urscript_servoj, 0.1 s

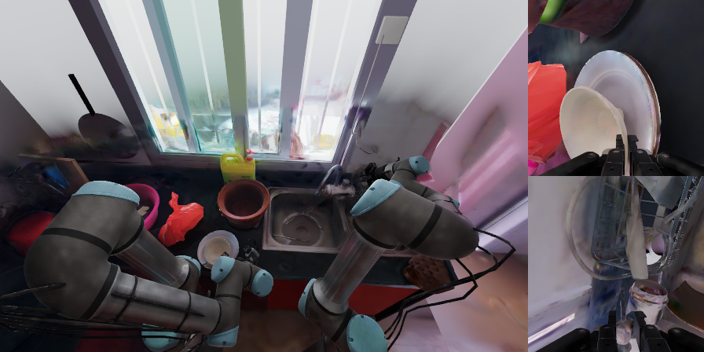R joints 51 -68 97 -136 -57 -140, 689 -493 321, 52 28 -81, -79 -19 -58, 22. L joints 1 -99 147 -99 -60 -247, 271 182 191, 49 57 -67, -33 -59 -74, 7. Camera -99 0 1113, 70 3 -72, 5 -100 1
servoj([0.8966, -1.1847, 1.7011, -2.3662, -0.9961, -2.4450]) # right
rq_move(192) # right
servoj([0.0224, -1.7202, 2.5738, -1.7300, -1.0455, -4.3034]) # left
rq_move(236) # left

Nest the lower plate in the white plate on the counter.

servoj([0.8991, -1.1790, 1.7007, -2.3725, -0.9969, -2.4418]) # right
rq_move(190) # right
servoj([0.0227, -1.7207, 2.5749, -1.7286, -1.0459, -4.3029]) # left
rq_move(249) # left
